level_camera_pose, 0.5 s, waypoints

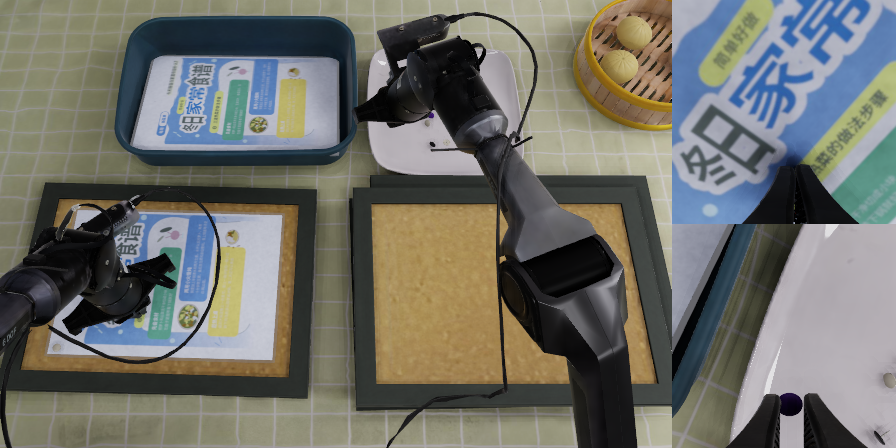R 81 771 526, -16 91 38, 94 2 35, 9. L -266 841 261, 0 100 7, 81 -4 59, 0. Camera 866, 0 91 41, 100 0 0
R520693381484591538594502535009 L433710315500600507581496559000

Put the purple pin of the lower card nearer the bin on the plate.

R539699394490589543598501522000 L433711316500600508580495560000
